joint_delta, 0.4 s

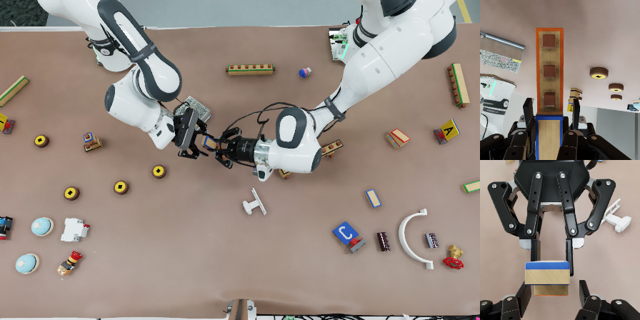R joints 23 18 15 -125 71 154 -98, 473 -94 136, 6 64 -76, 95 -26 -15, 60. L joints -4 51 -44 -93 -50 139 -72, 482 -73 164, -30 -86 -41, 95 -26 -15, 31. Camera 861 37 1038, -35 -2 -94, -1 100 -2

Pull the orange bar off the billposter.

R501503502504502503498499 L500500500500500500500469
